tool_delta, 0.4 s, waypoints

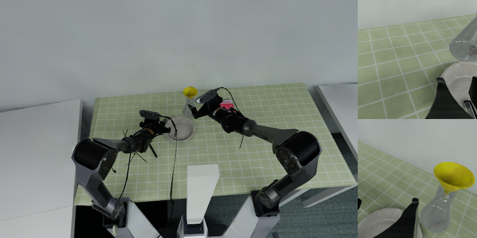R 70 731 594, -48 40 78, 83 -10 56, 87. L -105 824 557, 31 48 82, 95 -10 -31, 28. Camera 930, -2 82 56, 100 3 0

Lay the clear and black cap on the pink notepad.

R463435530533468408487 L444446474520449448499
